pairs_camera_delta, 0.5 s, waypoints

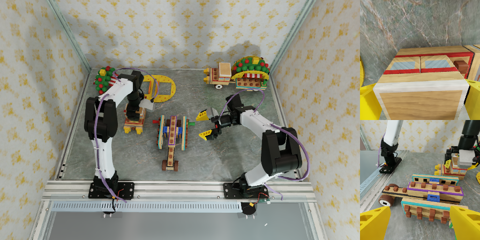R 90 30 887, -96 22 16, -12 -86 50, 74. L -225 -46 1056, -2 50 87, -8 86 -50, 89. Camera 954, 1 -49 -87

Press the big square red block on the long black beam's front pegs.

R: position x=+0 y=+0 z=+0 rotation rx=+0.0 ry=-0.1 rz=+0.0 grip=-1 | L: position x=+0 y=+0 z=+0 grip=-67
